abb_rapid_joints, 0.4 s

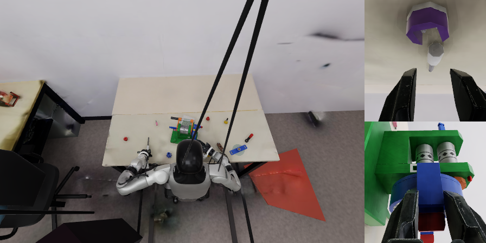R joints 5 -37 13 -14 -65 -34 -15, 244 -56 95, 63 78 1, 0 -1 100, 22. L joints 50 77 23 -33 95 -20 -18, 197 287 42, 65 3 -76, -6 100 0, 30. Camera -179 24 1119, 49 2 -87, 1 -100 -1
T_ROB_R: MoveAbsJ [5.2,-36.8,13.0,-13.9,-65.0,-34.5,-14.6], vmax, fine, tool0;
T_ROB_R: g_MoveTo 21.9;
T_ROB_L: MoveAbsJ [50.1,77.2,23.3,-33.0,94.8,-20.0,-18.3], vmax, fine, tool0;
T_ROB_L: g_MoveTo 30.5;

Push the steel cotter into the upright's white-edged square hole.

T_ROB_R: MoveAbsJ [4.7,-35.0,14.3,-15.3,-66.0,-33.0,-12.9], vmax, fine, tool0;
T_ROB_R: g_MoveTo 0.0;
T_ROB_L: g_MoveTo 29.8;
